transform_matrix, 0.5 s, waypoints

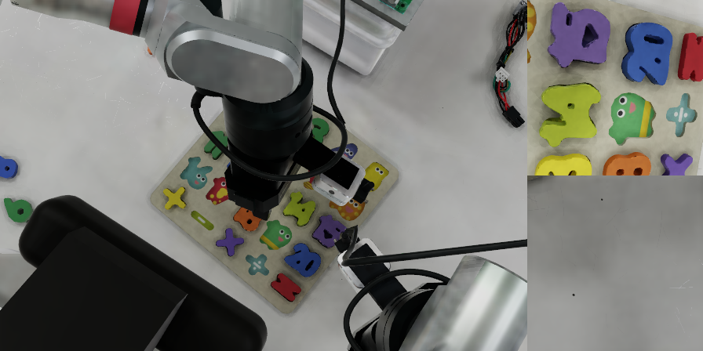R 195 -188 80, 0 0 -100, 92 -40 0, 31. L 256 15 61, -35 -25 -90, -93 -6 37, 42. Camera 148 -45 826, 15 10 -98, 54 -84 0
right matrix: 0.398 0.917 0.004 0.195 0.917 -0.398 0.001 -0.188 0.003 0.004 -1.000 0.080; gripper: 0.031
left matrix: 0.146 -0.926 -0.347 0.256 -0.965 -0.057 -0.255 0.015 0.217 0.372 -0.902 0.061; gripper: 0.042

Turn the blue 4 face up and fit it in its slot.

right matrix: 0.399 0.917 0.003 0.195 0.917 -0.399 0.002 -0.188 0.003 0.002 -1.000 0.080; gripper: 0.020
left matrix: 0.793 -0.346 -0.501 0.186 -0.601 -0.319 -0.732 0.010 0.094 0.882 -0.461 0.112; gripper: 0.041
